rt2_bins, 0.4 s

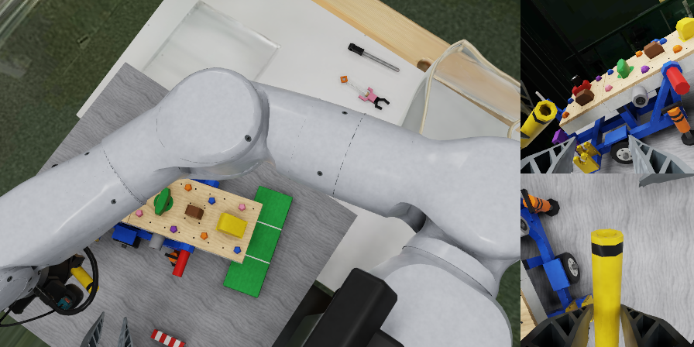R 397 117 306, -6 -11 -99, 11 99 -12, 16. L 308 149 278, 46 -86 -20, -78 -29 -56, 34. Camera 124 22 1240, 13 -19 -97, -83 -56 0

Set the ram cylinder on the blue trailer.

0 123 124 142 124 139 143 255 150 129 162 155 40 107 155
